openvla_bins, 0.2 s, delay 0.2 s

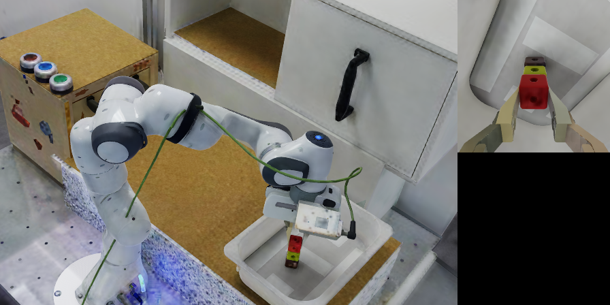R 180 243 1538, -9 81 57, 98 18 -10, 33. Camera 1275, 7 -75 -66

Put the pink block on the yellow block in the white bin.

128 128 128 128 128 128 148
